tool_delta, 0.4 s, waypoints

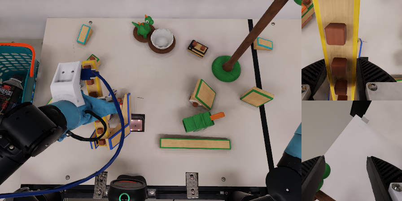R 370 352 158, 53 -23 81, 57 81 -14, 59. L -133 519 145, 17 89 43, 98 -19 0, 33. Camera 690, 0 96 28, 100 0 0

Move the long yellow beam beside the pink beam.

R500500500500500500501 L515423473505502517467
